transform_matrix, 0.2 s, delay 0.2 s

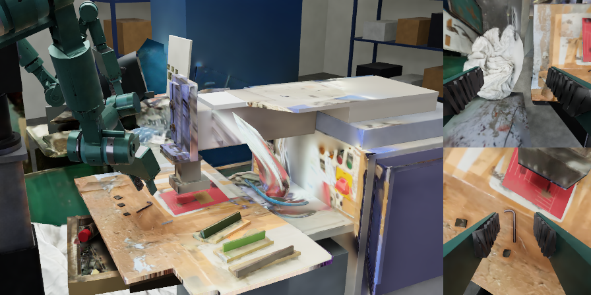R 334 70 69, 39 24 -89, 52 -86 -1, 44. L 359 474 258, 25 2 -97, 2 -100 -2, 80. Camera -12 -1208 651, 39 86 -33, 91 -42 0
right matrix: 0.764 0.516 0.387 0.334 0.456 -0.856 0.242 0.070 0.457 -0.008 -0.890 0.069; gripper: 0.044
left matrix: 0.968 0.021 0.249 0.359 0.017 -1.000 0.020 0.474 0.250 -0.015 -0.968 0.258; gripper: 0.080

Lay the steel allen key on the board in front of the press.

right matrix: 0.765 0.512 0.390 0.311 0.453 -0.859 0.239 0.042 0.458 -0.006 -0.889 0.108; gripper: 0.080
left matrix: 0.968 0.021 0.249 0.357 0.017 -1.000 0.020 0.474 0.249 -0.016 -0.968 0.257
